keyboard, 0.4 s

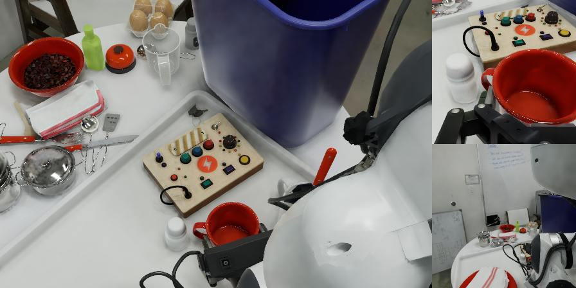R 27 856 405, -27 47 84, 95 0 30, 88. Camera 914, 0 82 57, 100 0 0

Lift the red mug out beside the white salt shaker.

> w1
